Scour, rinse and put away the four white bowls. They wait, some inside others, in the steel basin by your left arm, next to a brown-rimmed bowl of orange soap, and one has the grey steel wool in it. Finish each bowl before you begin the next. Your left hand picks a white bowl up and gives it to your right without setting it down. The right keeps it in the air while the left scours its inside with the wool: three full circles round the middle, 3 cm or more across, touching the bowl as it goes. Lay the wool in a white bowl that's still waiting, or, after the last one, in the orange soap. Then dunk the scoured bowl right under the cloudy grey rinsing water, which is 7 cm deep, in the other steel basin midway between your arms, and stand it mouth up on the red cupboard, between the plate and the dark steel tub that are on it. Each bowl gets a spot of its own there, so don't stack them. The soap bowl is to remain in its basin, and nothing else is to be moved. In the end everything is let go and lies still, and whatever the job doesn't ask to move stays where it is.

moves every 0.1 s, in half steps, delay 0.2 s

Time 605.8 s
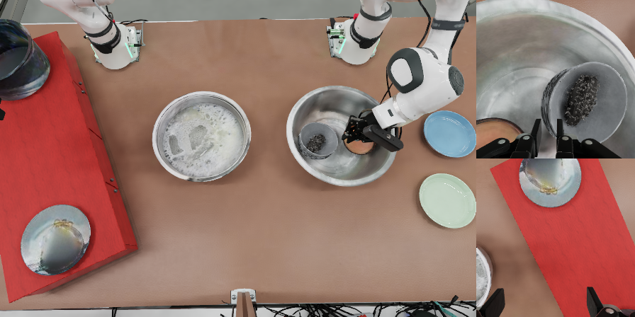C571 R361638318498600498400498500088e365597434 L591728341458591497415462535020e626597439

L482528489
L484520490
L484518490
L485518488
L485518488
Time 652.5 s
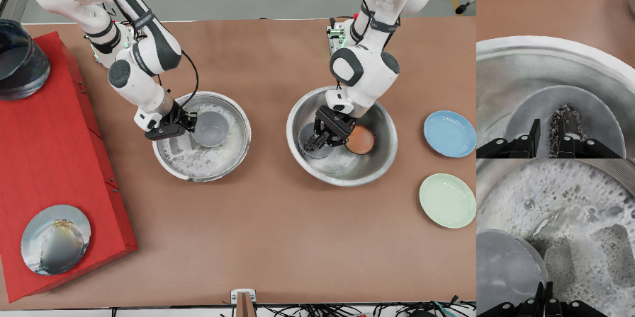C571 R458732353535594499406535497005e382601430 L570737340466590472432498574021e612600436

R517562496 L550462515537482499500
R519562499 L563460506548478498500
R519564499 L574454494559474497500
R521556499 L577452483555474494500
R523548500 L574460478552474491500
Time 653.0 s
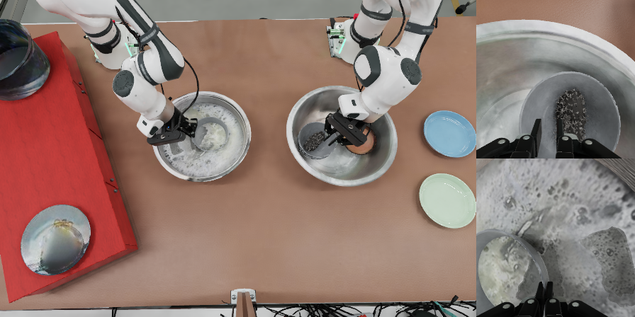C571 R457742352535594499406535497005e384604424 L578731341468594491426482565020e619598438

R525534498 L559482480540480488500
R526524496 L543500484533484486500
R528516495503500495495 L529512491521490485500
R528512495503500495495 L520512495512494487500
R528512497503500495495 L515508500507496487500
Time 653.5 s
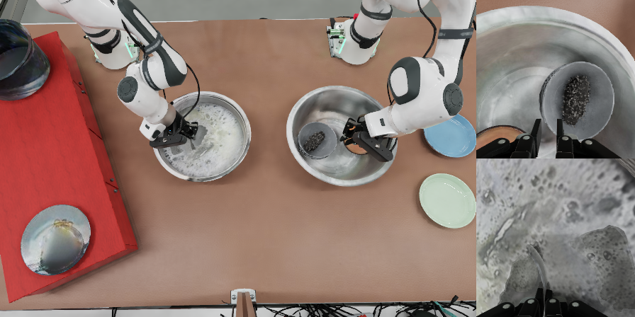C571 R456749352534594499406534497005e385606419 L588723338466593513420465549020e620599433

R528512497503500495495 L514502504505496489500
R528512497503500495495 L513498505504496491500
R526512494503500495495 L513498505504496491500
R524512494 L511498505504498493500
R516510494 L507498504
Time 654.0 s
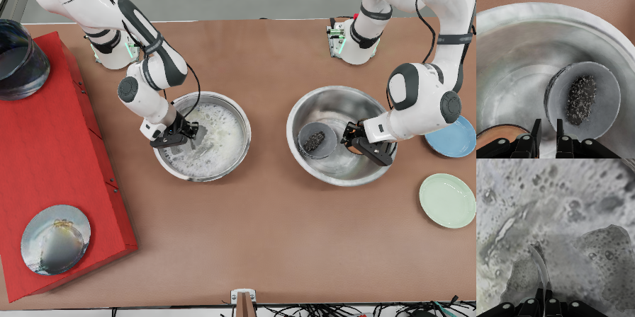C571 R457749353535594499406535497005e386607419 L589725337469594515418466547020e618601430

R507508496 L503498503
R502504499
hold
R497502503
R497502505
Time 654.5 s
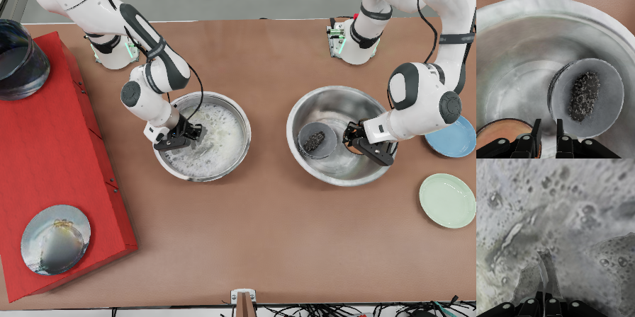C571 R460750351537593500407537498005e386608416 L591725337472595516417467545020e618601430

R497502505
R497502505
R497502505
R497502505
R497502505
R497502505
R497502505
R497502505
R497502505
R497502505
R497502505
R497502505
R497502505
R497500503
R497492503
R497484503
R497460503499500510495
R499438504500500516495
R501404504500500533495
R504376499499502545495
R512350487494504556495
